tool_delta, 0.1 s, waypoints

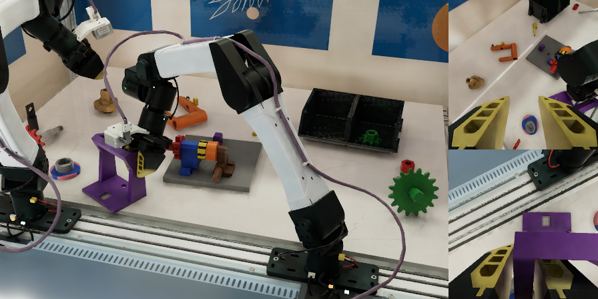R -186 683 1033, -32 87 -37, -74 2 67, 22. L -280 527 1206, 60 74 30, 44 0 -90, 40. Camera 756, 0 52 85, 100 0 0

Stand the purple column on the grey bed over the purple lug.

R504502498498500501499 L500499500501500500499
